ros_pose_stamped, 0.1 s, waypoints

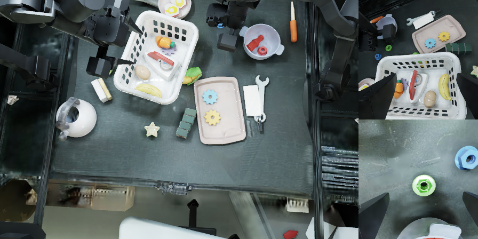R 177 -140 53, -1 0 -100, 97 -24 -1, 86. L 5 130 288, 1 -68 -73, -94 25 -24, 69. Camera -294 13 896, 20 1 -98, 3 -100 0
right_pose: {position: {x: 0.1770, y: -0.1402, z: 0.0535}, orientation: {x: -0.786, y: -0.618, z: 0.004, w: 0.003}}
right_gripper: {position: 0.0858}
left_pose: {position: {x: 0.0049, y: 0.1302, z: 0.2881}, orientation: {x: 0.533, y: -0.764, z: 0.302, w: 0.204}}
left_gripper: {position: 0.0693}

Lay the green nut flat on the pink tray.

right_pose: {position: {x: 0.1770, y: -0.1402, z: 0.0385}, orientation: {x: -0.786, y: -0.618, z: 0.001, w: 0.002}}
right_gripper: {position: 0.0464}
left_pose: {position: {x: 0.0049, y: 0.1298, z: 0.2888}, orientation: {x: 0.532, y: -0.767, z: 0.296, w: 0.203}}
left_gripper: {position: 0.0697}
